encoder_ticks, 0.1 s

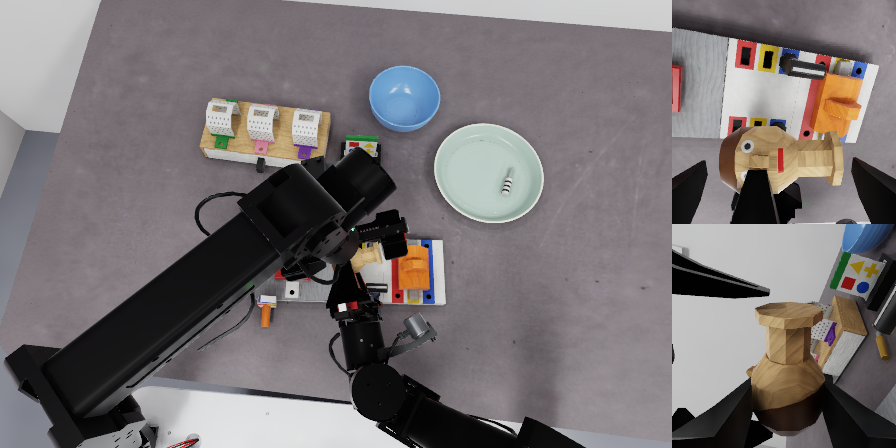R joints 65 105 32 75 50 73, 286 0 140, 97 26 0, 7 -25 -97, 40. L joints -44 113 112 -75 8 -59, 293 -6 164, 7 -25 -96, 25 -93 26, 86. Camera 144 5 763, 31 3 -95, 9 -100 0
2793,3242,2408,2904,2620,2875,40,1550,3337,3317,1195,2139,1377,86

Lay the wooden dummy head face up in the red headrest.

2793,3242,2407,2904,2620,2875,0,1549,3343,3307,1209,2142,1375,86
